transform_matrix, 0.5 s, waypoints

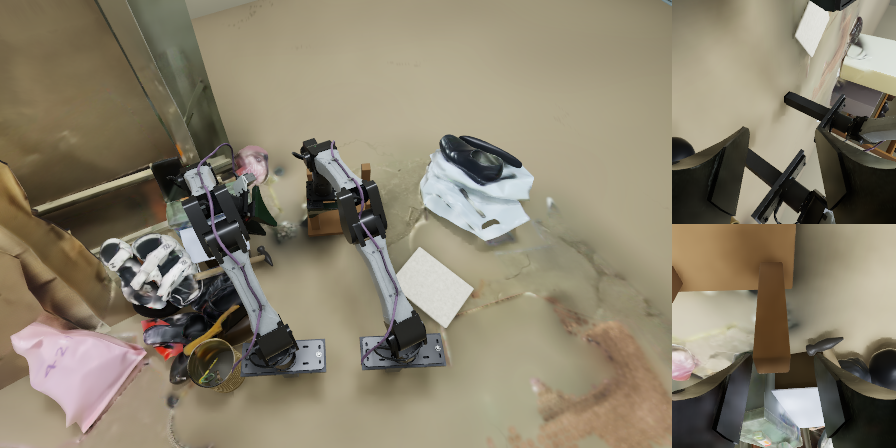R 465 71 169, -3 0 -100, -100 -1 3, 58. L 349 198 256, 5 -79 -61, -4 -61 79, 62. Camera -185 35 1157, 51 -3 -86, -5 -100 1
right matrix: 0.010 -0.999 -0.033 0.465 -1.000 -0.010 -0.001 0.071 0.001 0.033 -0.999 0.169; gripper: 0.058
left matrix: 0.998 -0.043 0.048 0.349 0.012 -0.607 -0.795 0.198 0.063 0.794 -0.605 0.256; gripper: 0.062

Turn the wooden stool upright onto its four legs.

right matrix: 0.025 -0.999 0.020 0.479 -1.000 -0.025 0.018 0.072 -0.017 -0.021 -1.000 0.126; gripper: 0.012
left matrix: 0.998 -0.048 0.047 0.349 0.008 -0.610 -0.792 0.198 0.066 0.791 -0.609 0.256; gripper: 0.061
